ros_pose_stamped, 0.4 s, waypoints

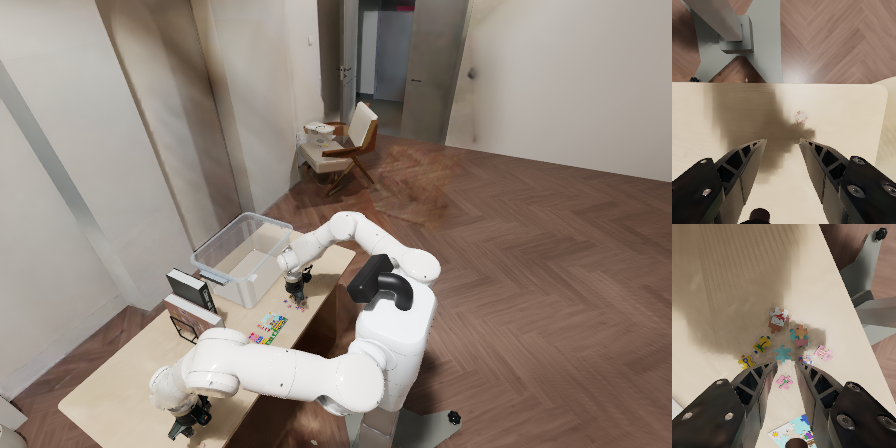R 494 -177 21, 1 0 -100, -90 44 0, 27. L 419 393 72, 0 0 -100, -11 99 0, 39. Camera -158 501 1169, 43 -67 -61, -84 -54 0
right_pose: {position: {x: 0.4936, y: -0.1773, z: 0.0208}, orientation: {x: -0.529, y: 0.848, z: 0.000, w: 0.003}}
right_gripper: {position: 0.0274}
left_pose: {position: {x: 0.4194, y: 0.3928, z: 0.0718}, orientation: {x: 0.053, y: -0.999, z: 0.000, w: 0.001}}
left_gripper: {position: 0.0389}

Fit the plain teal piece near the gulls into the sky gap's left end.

right_pose: {position: {x: 0.4924, y: -0.1803, z: 0.0196}, orientation: {x: -0.549, y: 0.836, z: 0.001, w: 0.003}}
right_gripper: {position: 0.0284}
left_gripper: {position: 0.0397}
